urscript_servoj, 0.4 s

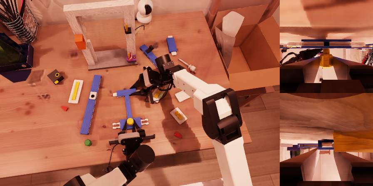R joints 14 145 109 -31 -57 -64, 485 -32 21, 0 87 -49, -100 0 1, 27. L joints -59 119 48 39 -53 -28, 338 1 41, 94 -3 -34, 3 100 0, 27. Camera 152 -4 752, 40 -7 -91, -16 -99 0
servoj([0.2515, 2.5392, 1.9103, -0.5390, -0.9909, -1.1085]) # right
rq_move(175) # right
servoj([-1.0383, 2.0763, 0.8431, 0.6761, -0.9328, -0.4800]) # left
rq_move(177) # left

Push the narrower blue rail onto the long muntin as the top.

servoj([0.2493, 2.5458, 1.9125, -0.5431, -0.9487, -1.1133]) # right
rq_move(255) # right
servoj([-1.0388, 2.0731, 0.8435, 0.6599, -0.9315, -0.4851]) # left
rq_move(143) # left
